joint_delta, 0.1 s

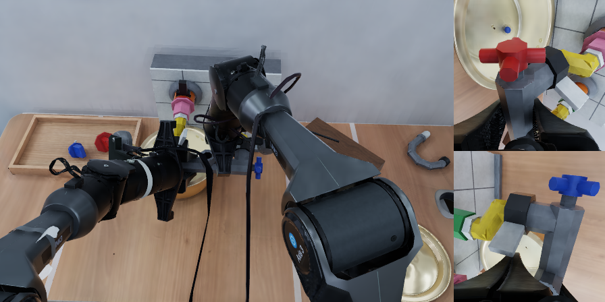R joints 20 92 -72 0 54 110, 341 3 157, 34 14 -93, -93 -8 -35, 0. L joints -6 70 -29 -77 22 -17, 307 56 132, 69 -39 -61, 66 0 75, 27. Camera -133 -41 702, 64 4 -77, 6 -100 0

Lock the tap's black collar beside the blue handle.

R470482501510511467500 L507492476494473493473
